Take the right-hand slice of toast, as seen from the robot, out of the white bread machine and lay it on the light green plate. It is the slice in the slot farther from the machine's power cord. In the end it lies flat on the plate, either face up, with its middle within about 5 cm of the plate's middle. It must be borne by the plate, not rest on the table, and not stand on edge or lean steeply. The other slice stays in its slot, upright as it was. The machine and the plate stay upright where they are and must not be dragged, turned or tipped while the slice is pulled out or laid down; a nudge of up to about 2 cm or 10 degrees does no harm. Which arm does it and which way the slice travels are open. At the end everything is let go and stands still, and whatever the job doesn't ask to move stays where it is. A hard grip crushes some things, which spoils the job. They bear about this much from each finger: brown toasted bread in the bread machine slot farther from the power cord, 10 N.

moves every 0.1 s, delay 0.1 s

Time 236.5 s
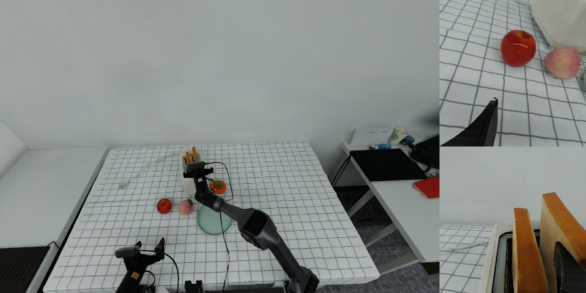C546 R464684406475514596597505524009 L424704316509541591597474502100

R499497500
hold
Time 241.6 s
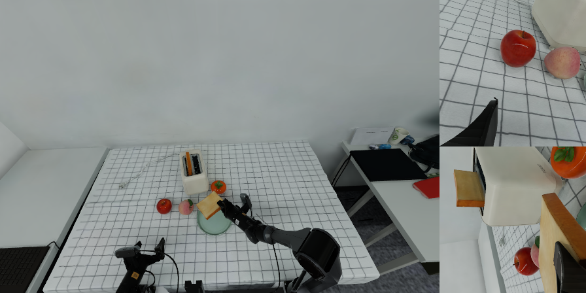C546 R493703356439538569530592475009 L424704316509541591597474502100

R502520498492501502500
R502520499494500500500
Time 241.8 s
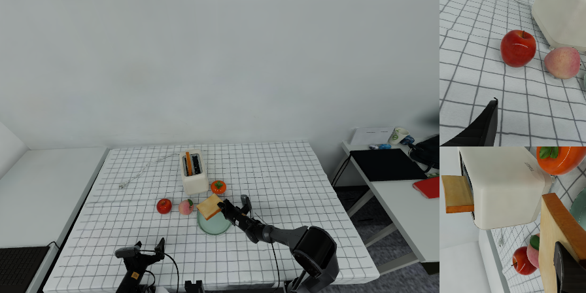C546 R493706356438541567526591469009 L424704316509541591597474502100

R502520499494500499500
R502518499495500499500
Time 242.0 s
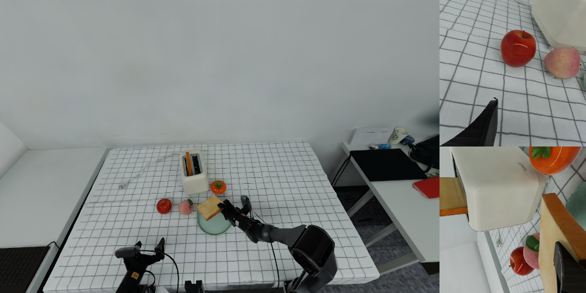C546 R493708356438543566526590466009 L424704316509541591597474502100

R502514499496500499500
R502513499497500499500
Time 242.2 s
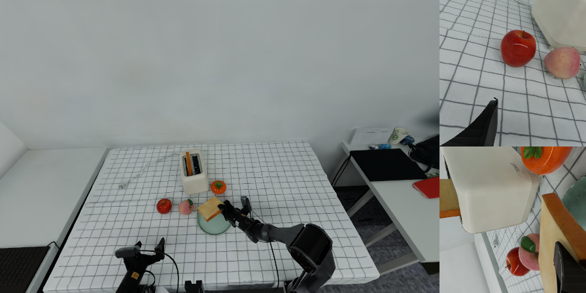C546 R493710356439544565526589464009 L424704316509541591597474502100

R502514499497500498500
R502515500498500498500
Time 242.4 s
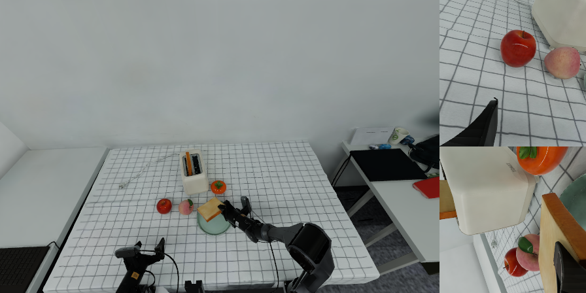C546 R493711356439545565526589463009 L424704316509541591597474502100

R502514500498500498500
R501510500
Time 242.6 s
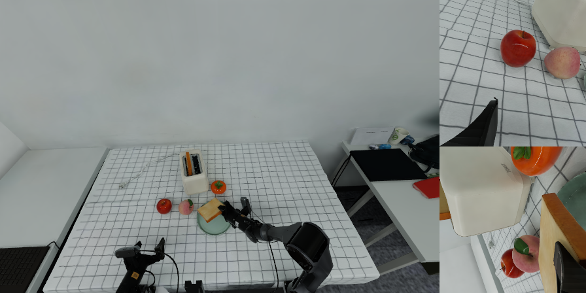C546 R493713356439547564527588461009 L424704316509541591597474502100

R501506500
R501504500
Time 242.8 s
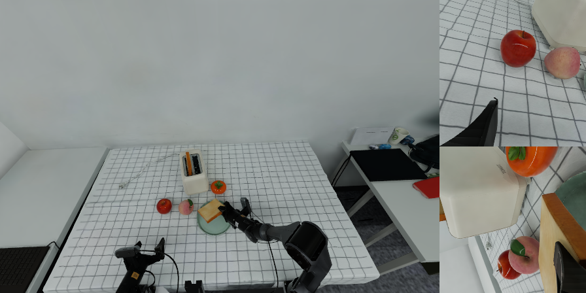C546 R494714356440548564528588461009 L424704316509541591597474502100

R501504500
R501504500
R501504500
